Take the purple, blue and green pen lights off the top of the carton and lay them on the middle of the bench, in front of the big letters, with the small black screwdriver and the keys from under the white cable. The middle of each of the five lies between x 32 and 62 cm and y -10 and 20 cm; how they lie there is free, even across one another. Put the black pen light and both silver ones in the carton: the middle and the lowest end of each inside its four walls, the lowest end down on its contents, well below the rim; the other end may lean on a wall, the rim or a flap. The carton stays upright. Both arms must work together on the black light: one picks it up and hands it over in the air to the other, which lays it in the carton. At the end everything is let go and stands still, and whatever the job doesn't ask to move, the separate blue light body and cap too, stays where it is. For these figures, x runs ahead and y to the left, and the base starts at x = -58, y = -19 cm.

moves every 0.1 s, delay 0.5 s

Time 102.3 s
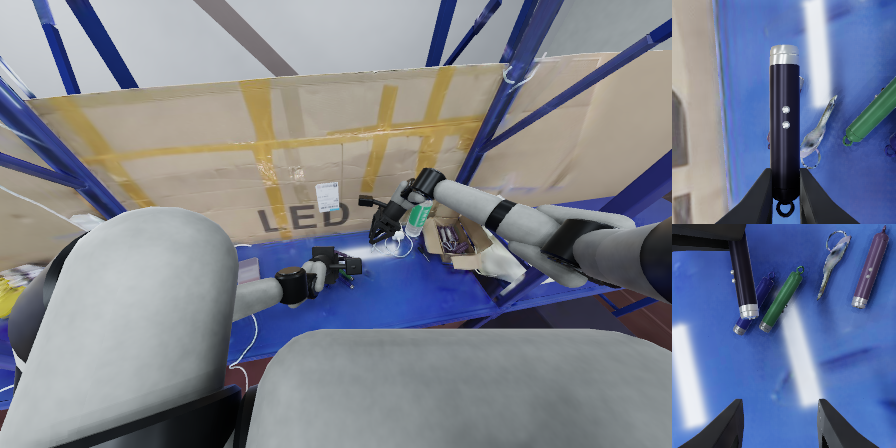C546 R527630356448581472509538592032e592562295 L501641347537566565504569428011e424572267

L505497506501502500490
L506497506501503499490
L504498506501503500490
L504497506501503500490
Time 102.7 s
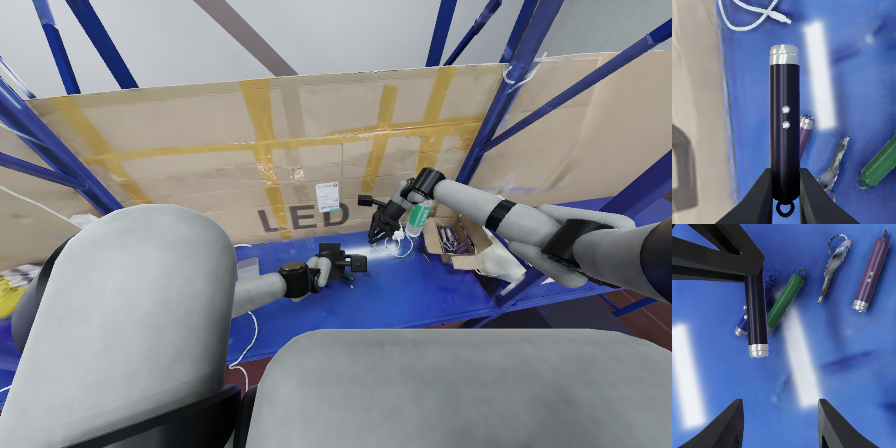C546 R526630356448581472508537592032e592562295 L507641350544564563500570428011e426573269

L505497506501503500490
L503497506
L500497504
L499498503
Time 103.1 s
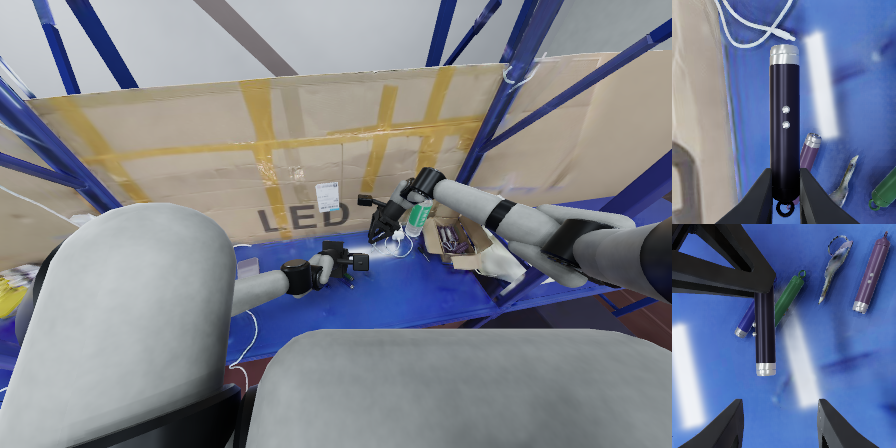C546 R526630356448581472508537592032e592562295 L509641351547563561499570429011e427574270

L498498503
L498498503
L498497503
L499498501
